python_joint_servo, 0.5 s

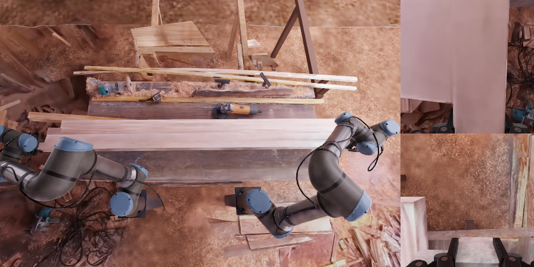R joints -140 -115 -87 -69 92 40, 310 -921 137, -1 1 -100, -100 1 1, 41. L joints -19 -109 -97 -63 90 161, 324 865 135, 0 -1 -100, -100 1 0, 45. Camera 9 -29 1357, 30 -3 -95, -2 -100 2
right.servo_j([-2.442, -2.009, -1.523, -1.205, 1.599, 0.702])
right.gripper.move(0.041)
left.servo_j([-0.336, -1.905, -1.692, -1.100, 1.566, 2.811])
left.gripper.move(0.045)

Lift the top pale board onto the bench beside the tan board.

right.servo_j([-2.465, -1.978, -1.612, -1.136, 1.600, 0.679])
right.gripper.move(0.002)
left.servo_j([-0.288, -1.906, -1.732, -1.045, 1.562, 2.859])
left.gripper.move(0.004)
